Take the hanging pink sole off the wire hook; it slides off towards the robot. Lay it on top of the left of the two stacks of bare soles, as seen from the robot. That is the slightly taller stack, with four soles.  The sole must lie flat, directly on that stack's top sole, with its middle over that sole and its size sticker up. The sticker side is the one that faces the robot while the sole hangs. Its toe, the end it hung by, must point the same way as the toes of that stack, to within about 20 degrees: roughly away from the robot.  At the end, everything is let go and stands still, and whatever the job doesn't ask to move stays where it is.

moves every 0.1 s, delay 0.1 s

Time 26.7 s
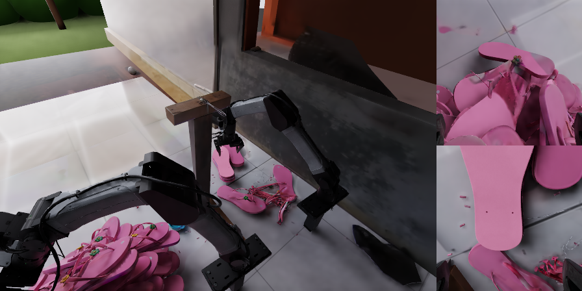C539 R512685456499600503597500525091 L382641300441580490484500599098

done
